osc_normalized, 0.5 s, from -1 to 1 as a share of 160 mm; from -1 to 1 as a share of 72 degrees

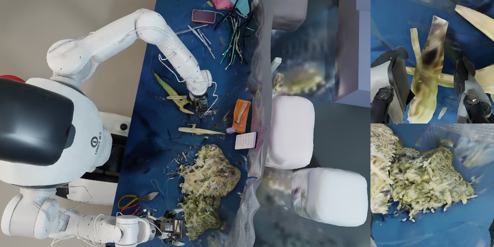R 455 -244 221, 82 12 -57, 14 -99 -1, 120. L 428 332 44, 3 -9 -100, -93 -38 0, 43. Camera 428 -72 1315, -3 22 -98, 99 16 0

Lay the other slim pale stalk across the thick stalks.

[0.000, 0.000, 0.000, 0.000, 0.000, 0.000, -1.00, 0.070, -0.356, 0.174, 0.014, 0.028, 0.396, 0.14]
